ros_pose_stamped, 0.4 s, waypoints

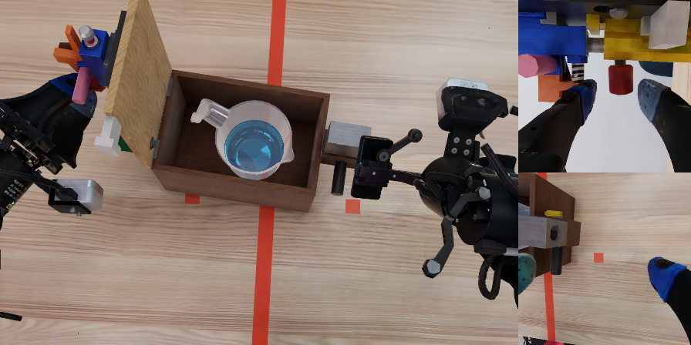R 312 -151 165, 44 17 -88, -2 -98 -20, 94. L 361 200 209, 83 -56 -3, -5 -2 -100, 36. Camera 128 1 819, 24 1 -97, 6 -100 0
right_pose: {position: {x: 0.3124, y: -0.1510, z: 0.1649}, orientation: {x: -0.969, y: 0.033, z: -0.226, w: 0.096}}
right_gripper: {position: 0.0943}
left_pose: {position: {x: 0.3614, y: 0.2002, z: 0.2094}, orientation: {x: -0.350, y: 0.626, z: -0.622, w: 0.314}}
left_gripper: {position: 0.0359}

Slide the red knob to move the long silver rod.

right_pose: {position: {x: 0.3128, y: -0.1511, z: 0.1649}, orientation: {x: -0.969, y: 0.031, z: -0.227, w: 0.096}}
right_gripper: {position: 0.0950}
left_pose: {position: {x: 0.3698, y: 0.1947, z: 0.2094}, orientation: {x: -0.353, y: 0.625, z: -0.621, w: 0.315}}
left_gripper: {position: 0.0354}
